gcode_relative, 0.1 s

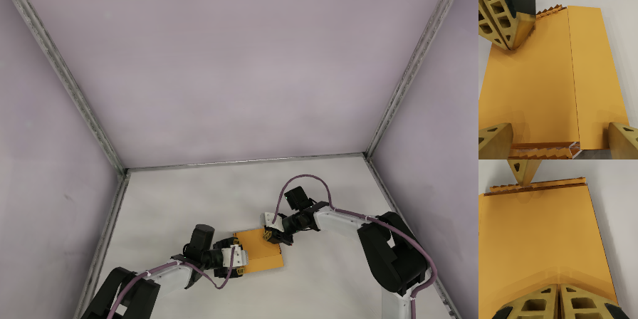R 349 -32 53, 1 73 -68, 100 -1 0, 0. L 286 64 54, 24 -75 -61, -95 -5 -32, 64. Camera -41 63 884, 68 -2 -73, -7 -100 -3

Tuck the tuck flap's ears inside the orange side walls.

T1 G91 G1 X-0.4 Y0.2 Z0.0
T2 G91 G1 X0.0 Y0.0 Z0.0 A0.0 B0.0 C0.0 S63.5
